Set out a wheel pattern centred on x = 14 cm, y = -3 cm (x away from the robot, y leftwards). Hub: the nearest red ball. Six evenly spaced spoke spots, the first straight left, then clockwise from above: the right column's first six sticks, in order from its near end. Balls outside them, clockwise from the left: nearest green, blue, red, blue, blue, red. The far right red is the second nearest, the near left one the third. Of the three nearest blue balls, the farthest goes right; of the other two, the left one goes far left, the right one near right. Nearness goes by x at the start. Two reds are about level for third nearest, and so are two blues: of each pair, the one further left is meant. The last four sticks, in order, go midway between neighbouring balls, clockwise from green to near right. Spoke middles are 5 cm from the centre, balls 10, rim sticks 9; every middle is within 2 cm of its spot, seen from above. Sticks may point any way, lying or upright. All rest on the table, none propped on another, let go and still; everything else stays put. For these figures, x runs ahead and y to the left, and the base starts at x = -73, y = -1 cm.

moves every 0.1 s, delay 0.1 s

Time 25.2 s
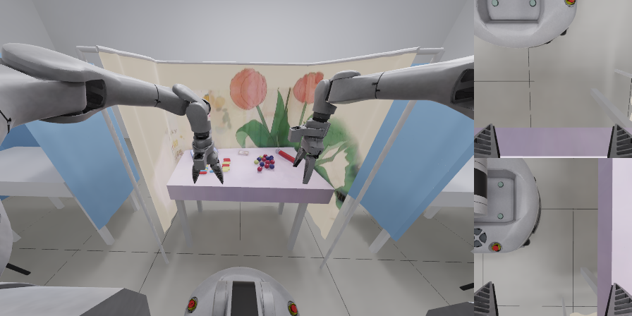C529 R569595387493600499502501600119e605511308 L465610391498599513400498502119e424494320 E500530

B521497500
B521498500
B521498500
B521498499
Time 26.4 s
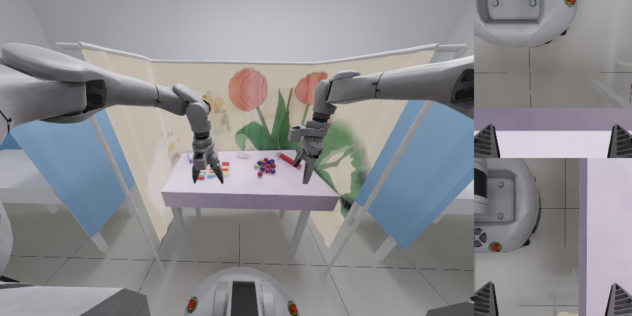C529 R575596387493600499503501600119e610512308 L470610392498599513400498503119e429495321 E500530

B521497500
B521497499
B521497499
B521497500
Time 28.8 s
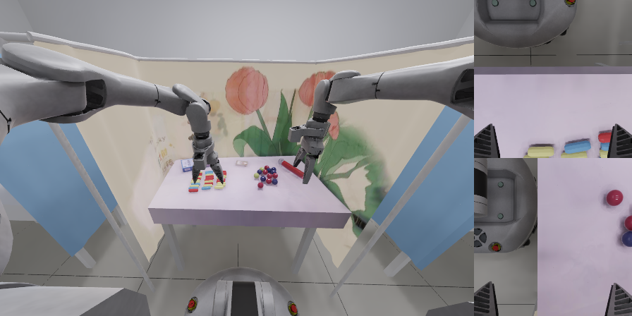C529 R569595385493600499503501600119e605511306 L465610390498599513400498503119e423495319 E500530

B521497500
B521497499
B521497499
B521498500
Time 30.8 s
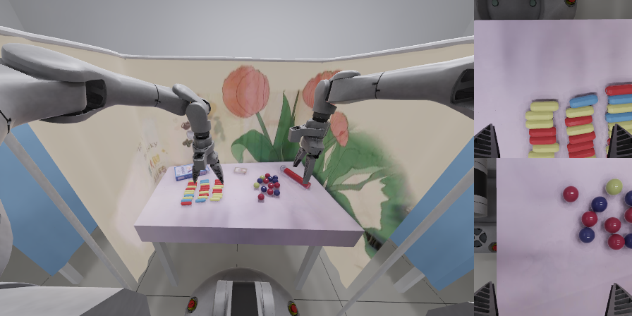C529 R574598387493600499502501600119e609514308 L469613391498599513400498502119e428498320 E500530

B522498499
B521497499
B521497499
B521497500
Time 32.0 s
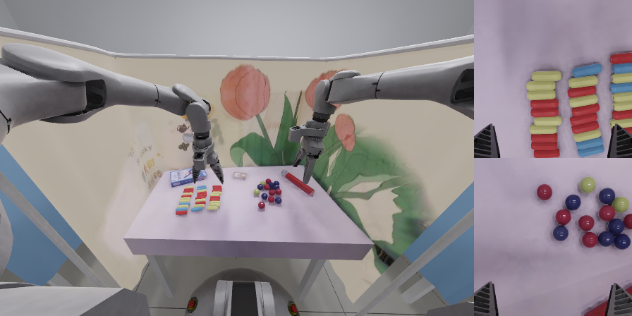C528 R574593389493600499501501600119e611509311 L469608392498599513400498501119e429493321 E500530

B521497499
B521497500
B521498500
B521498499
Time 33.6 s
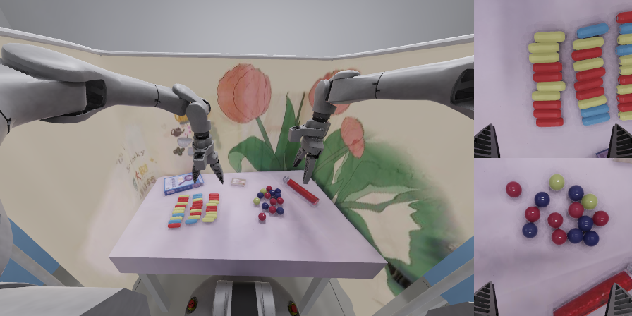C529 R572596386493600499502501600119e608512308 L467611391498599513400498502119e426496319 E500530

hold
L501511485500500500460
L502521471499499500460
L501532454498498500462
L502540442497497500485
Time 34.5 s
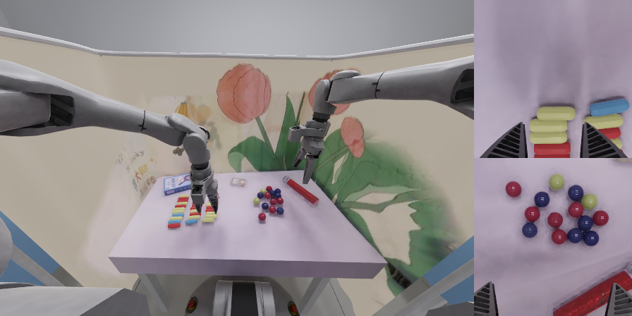C529 R572596386493600499502501600119e608512308 L469630363499600508400499500060e413500315 E500530

L498501501
L497501501
L497500501
L498500501
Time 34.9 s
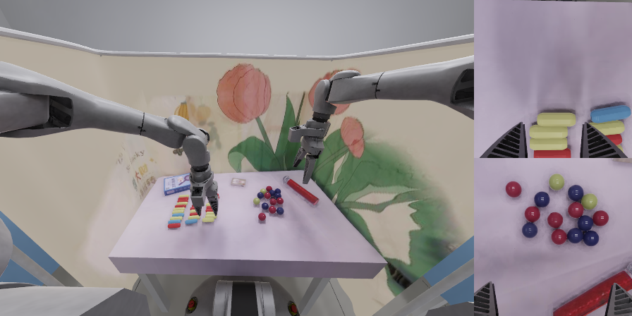C529 R572596386493600499502501600119e608512308 L469631362499600508400499499060e413500315 E500530

hold
hold
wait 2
L499510500
L499520500
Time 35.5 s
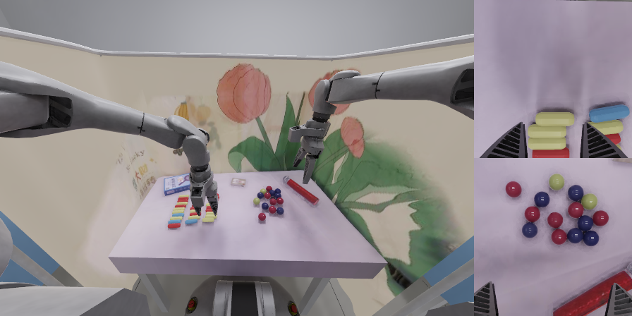C529 R572596386493600499502501600119e608512308 L468631362498600508400498499060e413501315 E500530

L500526499
L501526499
L501519499
L501512499
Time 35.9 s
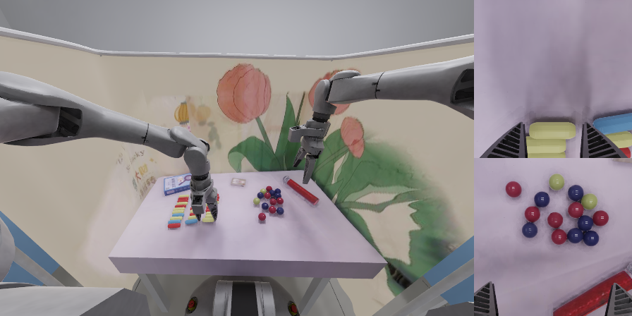C529 R572596386493600499502501600119e608512308 L468639362498600508400498499060e414505317 E500530

L501506501
L501503501
hold
hold
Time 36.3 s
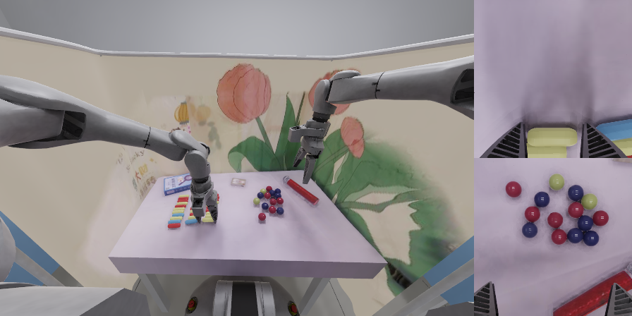C529 R572596386493600499502501600119e608512308 L468643362498600508400498499060e414506318 E500530

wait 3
L501500500500500500495
L501500500500500500495
L500500500500500500491
L500500500500500500491
L500500500500500500491
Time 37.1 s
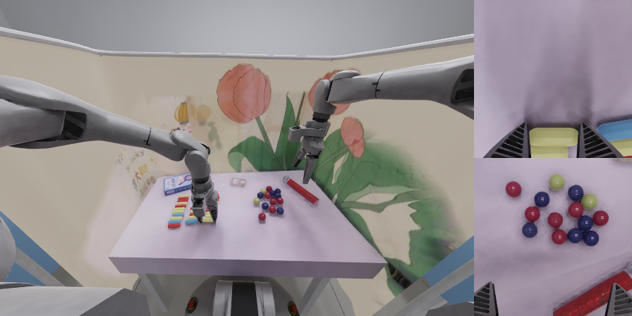C529 R572596386493600499502501600119e608512308 L468643362498600508400498499052e415507318 E500530

L500500500500500500491
L500500500500500500495
L500500500500500500495
L500493500500500500495
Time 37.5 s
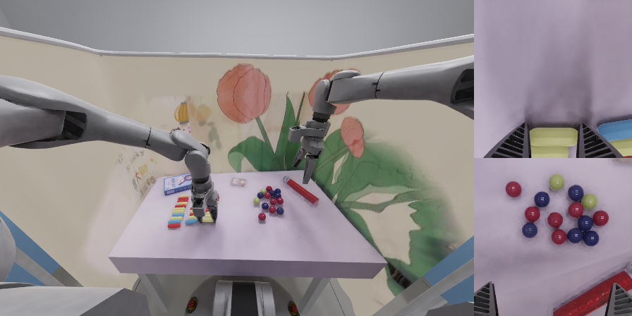C529 R572596386493600499502501600119e608512308 L468643362498600508400498499051e415506318 E500530

L500486500500500500506
L503476502500497500500
L506471503500494500500
L517475514500482500500
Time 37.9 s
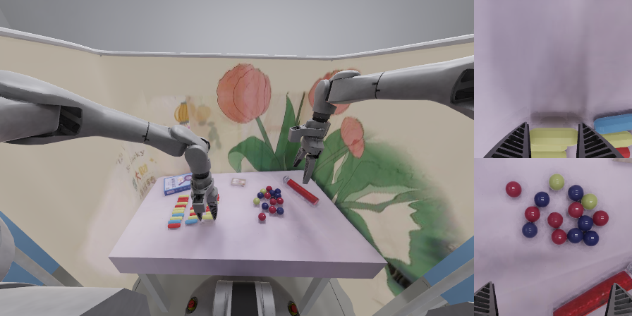C529 R572596386493600499502501600119e608512308 L468638362498600508400498497051e414504317 E500530

L526481523500471500500
L534492530501463500500
L538500531500459500500
L537503528499459501500e554505520
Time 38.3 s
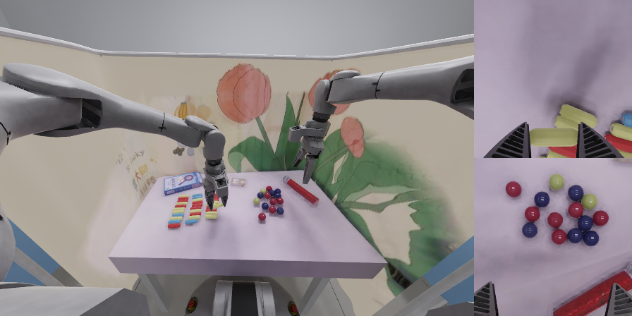C529 R572596386493600499502501600119e608512308 L480630372496600507412500453051e424502321 E500530

L535503526499461501500e558506517
L528504522501472501500
L521508514500481501500
L511517505499491500500
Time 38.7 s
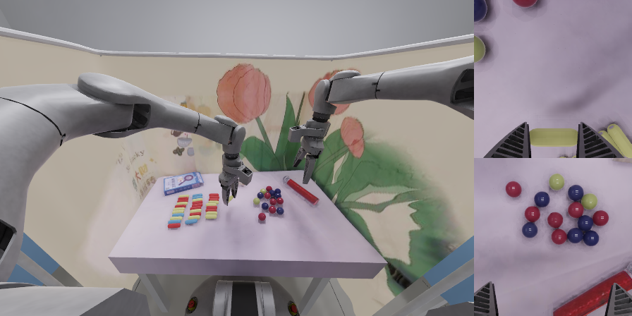C529 R572596386493600499502501600119e608512308 L491630381493600504442499419051e442505326 E500530

L504523499
L501524497e510508502
L501522498e511506502
L504512500
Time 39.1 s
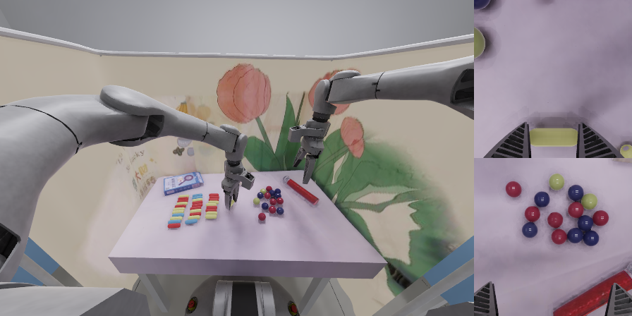C529 R572596386493600499502501600119e608512308 L493640383492600503449498414051e448510327 E500530

L503508498
L502505497
L502502498
L502500499
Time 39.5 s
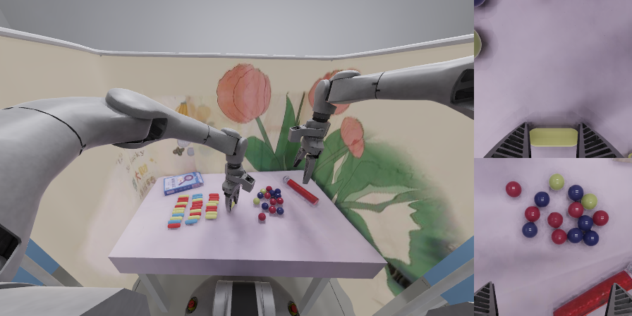C529 R572596386493600499502501600119e608512308 L494642383492600503449499414051e449512328 E500530

L502500498
L502501498
L502501498
L501500498
hold
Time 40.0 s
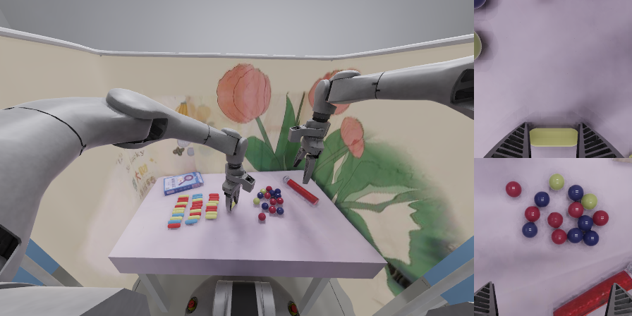C529 R572596386493600499502501600119e608512308 L494642383493600503449499414051e450512328 E500530

hold
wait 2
L500500500500500500514
L500500501500500500510
hold
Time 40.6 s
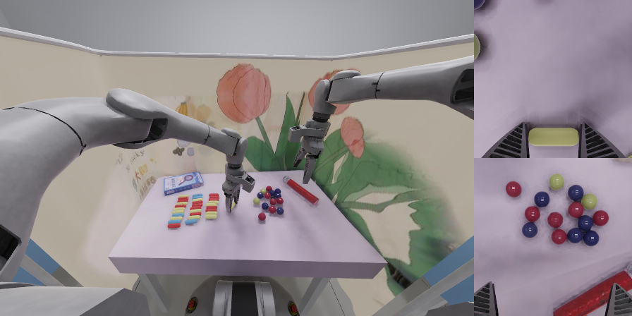C529 R572596386493600499502501600119e608512308 L494643382493600502449498414058e449512328 E500530

hold
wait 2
L500493500
L500487499
L498477498501503500500
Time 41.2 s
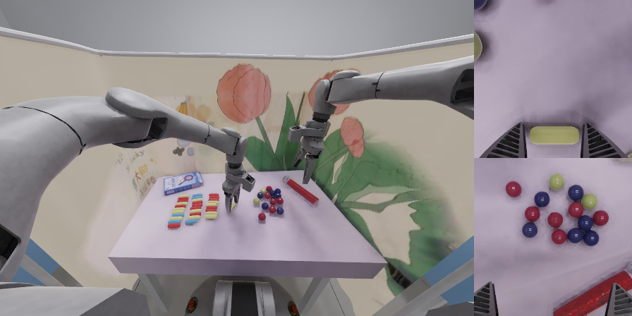C529 R572596386493600499502501600119e608512308 L494641382493600502448498414061e449511327 E500530

L495471497501506501500
L484474492502517502500
L475481486504529502500
L469488480505537501500e461468483
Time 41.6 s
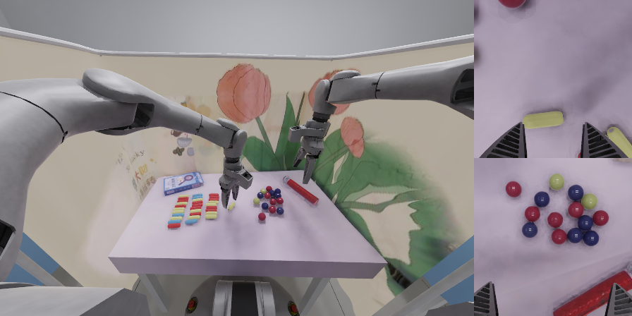C529 R572596386493600499502501600119e608512308 L490633379491599506434498425061e443503325 E500530

L466492478505542502500e460471480
L469492478504542502500
L471494477504539501500
L478495482503529501500
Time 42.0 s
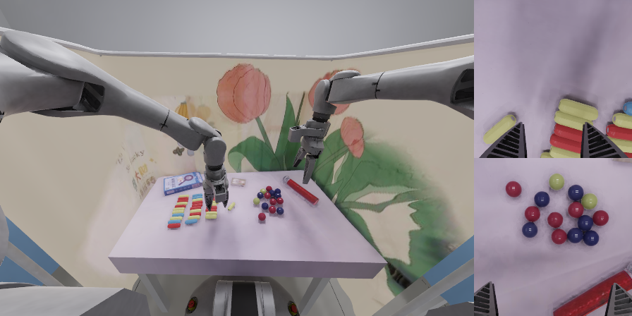C529 R572596386493600499502501600119e608512308 L476632371494598516403499475061e428493319 E500530

L486495488502519500500
L494496496501509500500
L499497499
L501498501
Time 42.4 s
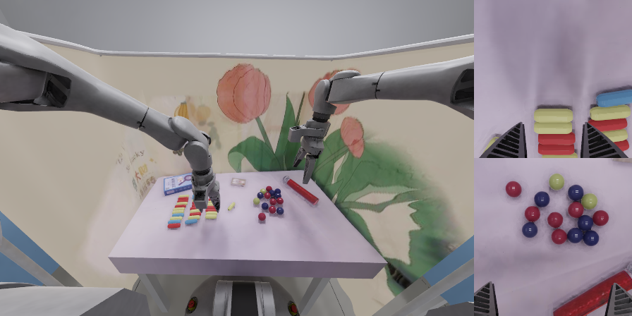C529 R572596386493600499502501600119e608512308 L470631367498598519400498498061e420490314 E500530

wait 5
L500510501
L499520502
L499527501
L499528500
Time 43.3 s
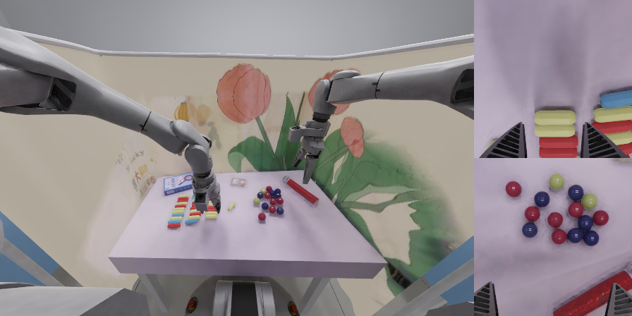C529 R572596386493600499502501600119e608512308 L471635367498598520400498499061e421492316 E500530

L499521500
L499514500
L499508501
L499504501
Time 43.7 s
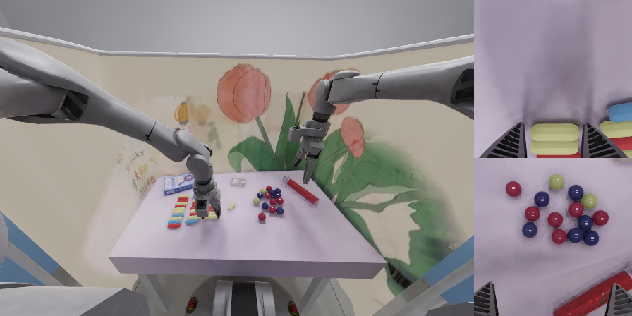C529 R572596386493600499502501600119e608512308 L471641367498598519400498499061e423496318 E500530

L499502502
L499502502
L499502501
hold
hold
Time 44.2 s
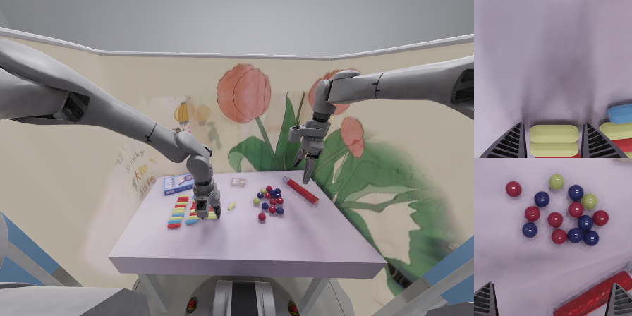C529 R572596386493600499502501600119e608512308 L471642367498598519400498499061e423497318 E500530

hold
L500500500500500500495
L500500500500500500495
L500500500500500500491
L500500500500500500491
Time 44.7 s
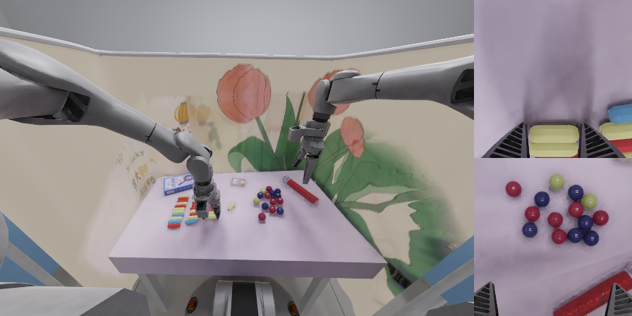C529 R572596386493600499502501600119e608512308 L471642367498598519400498499053e423497318 E500530

L500500500500500500491
L500500500500500500491
L500500500500500500495
L500500500500500500495
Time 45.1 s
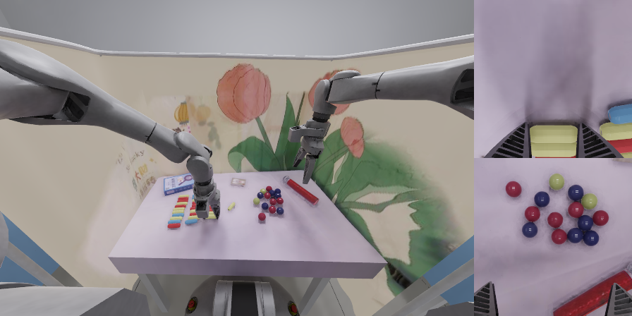C529 R572596386493600499502501600119e608512308 L471642367498598519400498499050e423497318 E500530

L500493500500500500495
L500487500500500500506
L505477504
L510470508500499500500
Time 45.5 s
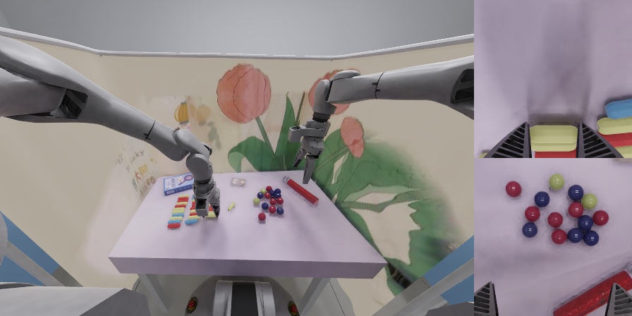C529 R572596386493600499502501600119e608512308 L470640368498598520400498499050e422496318 E500530

L526474527501496500500
L540481542500494500500
L548494546499493501500
L550502547499493501500
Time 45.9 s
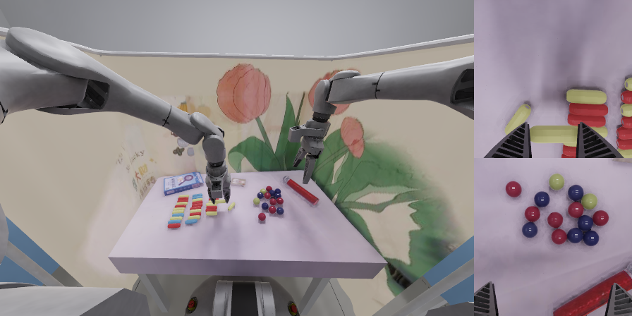C529 R572596386493600499502501600119e608512308 L483629381497598521400499491050e433494320 E500530

L542509535499495501500e548532517
L531512523499497501500e538530511
L515521508
L506525499
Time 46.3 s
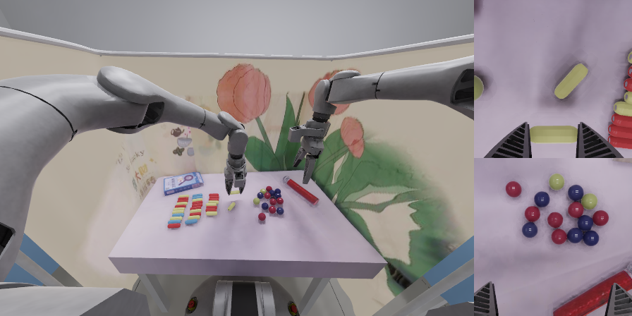C529 R572596386493600499502501600119e608512308 L498631395495598521401498484050e451504326 E500530

L502524496
L500522498
L500515499
L500510499
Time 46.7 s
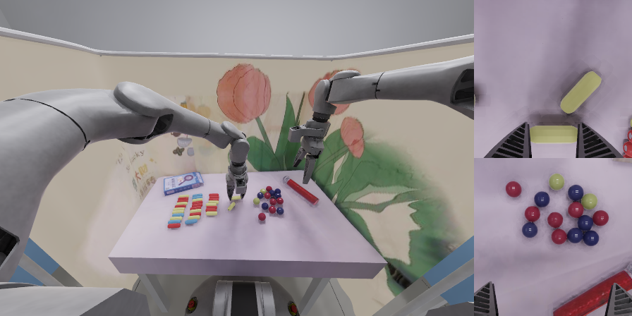C529 R572596386493600499502501600119e608512308 L499640395495598520401498484050e454510327 E500530

L501505500
hold
hold
hold
